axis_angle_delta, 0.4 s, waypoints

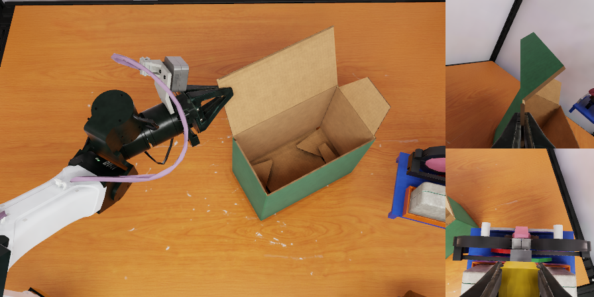R 192 -372 333, 56 -16 -81, -27 -96 1, 26. L 349 2 247, 47 -88 0, -78 -42 46, 2. Camera -7 -6 850, 40 2 -92, 0 -100 -2

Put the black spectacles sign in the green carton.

right position: -0.2 5.4 5.0; rotation: -0.17 -0.68 0.71 20.5; gripper: 0.0
left position: -0.1 -0.2 0.0; rotation: 0.03 -0.56 -0.83 0.4; gripper: 0.0
